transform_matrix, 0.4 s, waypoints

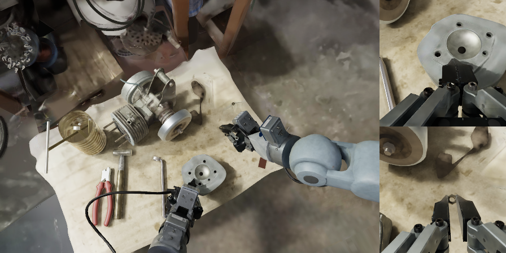R 725 -78 65, 66 25 -71, 37 -93 1, 10. L 623 69 60, 52 -53 -67, -72 -70 0, 0. Camera 551 120 767, 30 -15 -94, -44 -90 0
right matrix: 0.657 0.369 0.658 0.725 0.267 -0.930 0.255 -0.078 0.705 0.008 -0.709 0.065; gripper: 0.010
left matrix: 0.465 -0.716 0.521 0.623 -0.481 -0.698 -0.530 0.069 0.743 -0.004 -0.669 0.060; gripper: 0.000

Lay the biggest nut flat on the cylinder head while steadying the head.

right matrix: 0.633 0.458 0.624 0.647 0.323 -0.889 0.325 -0.004 0.703 -0.005 -0.711 0.073; gripper: 0.000
left matrix: 0.466 -0.714 0.522 0.624 -0.482 -0.700 -0.526 0.070 0.742 -0.007 -0.671 0.050
